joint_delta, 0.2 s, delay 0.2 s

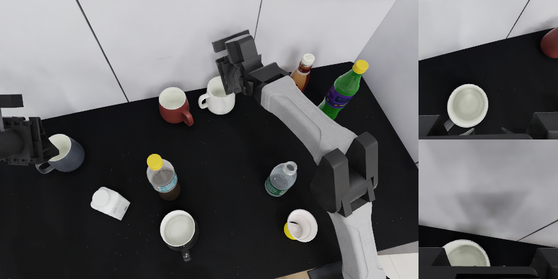R joints 12 138 126 -31 10 1, 606 -208 95, 74 -3 -67, 6 -99 11, 36. L joints 6 124 122 -58 23 19, 501 306 152, 51 -33 -80, -37 -92 15, 36. Camera 152 1 749, 41 -12 -90, -28 -96 0

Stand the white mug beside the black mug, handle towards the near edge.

R495514502526485491500 L500500500500500500499
